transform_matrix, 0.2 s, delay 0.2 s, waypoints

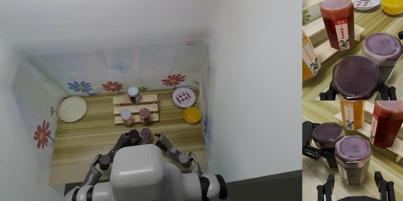R 307 -39 97, 64 65 -42, 72 -70 0, 72. L 344 82 76, 65 -63 -42, -69 -72 1, 71. Camera -5 -27 1267, 45 -2 -89, -8 -100 -2
right matrix: 0.289 0.715 0.636 0.307 0.300 -0.699 0.649 -0.039 0.909 0.003 -0.417 0.097; gripper: 0.072
left matrix: 0.307 -0.694 0.651 0.344 -0.287 -0.720 -0.632 0.082 0.907 0.008 -0.421 0.076; gripper: 0.071

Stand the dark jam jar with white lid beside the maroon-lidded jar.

right matrix: 0.290 0.722 0.628 0.307 0.305 -0.692 0.655 -0.039 0.907 0.002 -0.421 0.096
left matrix: 0.301 -0.701 0.647 0.334 -0.295 -0.714 -0.635 0.093 0.907 0.001 -0.422 0.080; gripper: 0.072
